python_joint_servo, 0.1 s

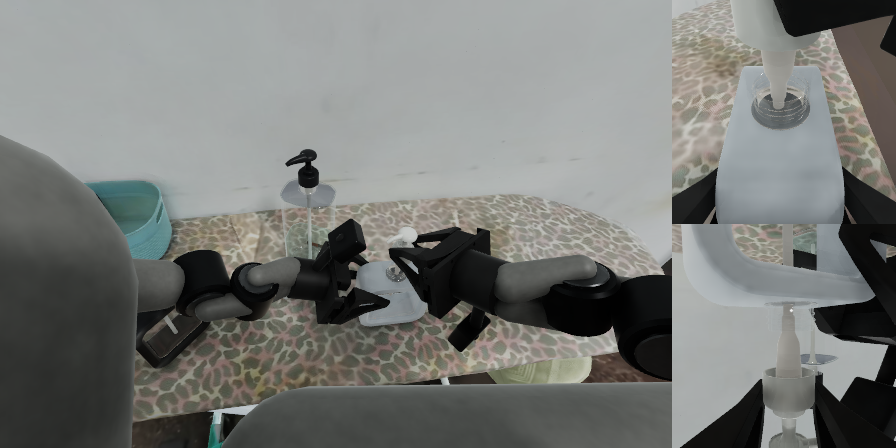R joints -87 70 -124 -136 -121 22 -25, 344 -32 169, 72 58 -38, -62 78 2, 30. L joints -51 65 -88 -118 36 -15 -20, 342 -4 82, 11 -92 -38, -99 -12 0, 50. Torso joints 444. Base. Camera 64 61 509, 70 -1 -72, -1 -100 0
right.servo_j([-1.521, 1.225, -2.172, -2.376, -2.113, 0.381, -0.442])
right.gripper.move(0.030)
left.servo_j([-0.882, 1.132, -1.539, -2.065, 0.627, -0.257, -0.355])
left.gripper.move(0.050)
torso.move(0.444)
base.move(0.000, 0.000, 0.000)

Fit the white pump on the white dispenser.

right.servo_j([-1.497, 1.209, -2.172, -2.357, -2.139, 0.402, -0.457])
right.gripper.move(0.019)
left.gripper.move(0.040)
